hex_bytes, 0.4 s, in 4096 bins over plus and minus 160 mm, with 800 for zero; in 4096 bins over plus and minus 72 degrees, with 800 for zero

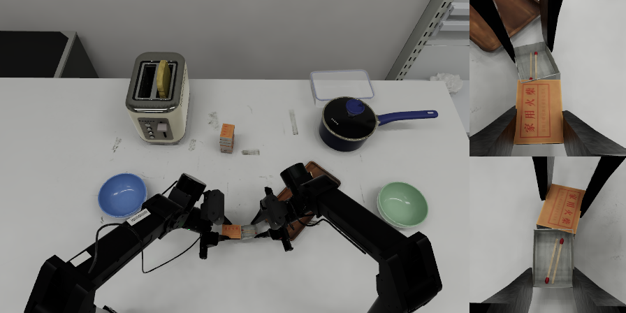R 62 855 268, -70 69 -19, -25 2 97, 33. L -17 841 260, 69 72 -3, -2 -2 -100, 37. Camera 902, 0 87 50, 100 -1 0

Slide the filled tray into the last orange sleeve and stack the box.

86E7C67ED78E734895A4C800800800800800800992
